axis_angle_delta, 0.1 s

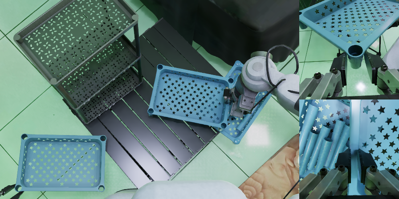R 383 -230 128, 0 9 -100, 21 97 9, 12. L 94 458 191, 53 -55 -64, -71 -70 1, 24. Camera 103 47 1340, 24 0 -97, -1 -100 0

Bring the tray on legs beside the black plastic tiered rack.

right position: -2.3 2.2 -0.3; rotation: 0.04 0.05 1.00 10.0; gripper: 0.0
left position: 0.0 0.0 0.0; gripper: 0.0
